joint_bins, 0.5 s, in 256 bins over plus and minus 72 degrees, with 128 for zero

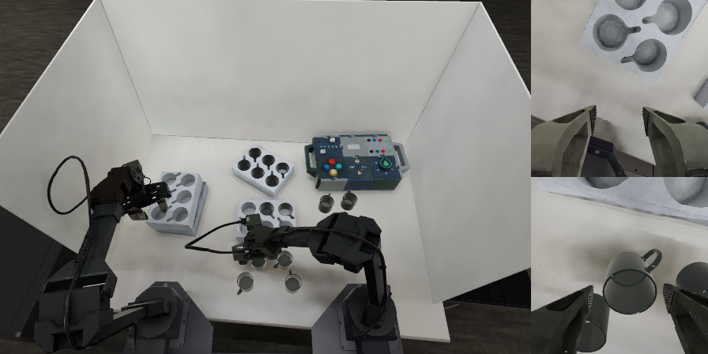R joints 59 22 30 -2 37 52, 177 21 59, 1 3 -100, 16 -99 -3, 67. L joints 8 -17 33 -1 72 -16, 262 323 242, 1 -1 -100, 39 -92 1, 46. Camera -104 -24 1030, 53 2 -85, 0 -100 -2

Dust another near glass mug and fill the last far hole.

128 128 128 127 128 129 215 128 128 128 128 128 128 174
